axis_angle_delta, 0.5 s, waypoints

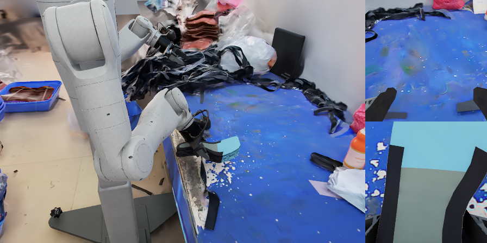R 343 -44 54, 53 -11 -84, -20 -98 1, 65. L 363 406 266, 78 -29 -55, -35 -94 0, 82. Camera 75 -765 683, 19 82 -54, 97 -23 0

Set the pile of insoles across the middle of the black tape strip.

right position: 0.2 -0.4 -0.4; rotation: -0.05 -0.75 -0.66 0.7; gripper: 4.0
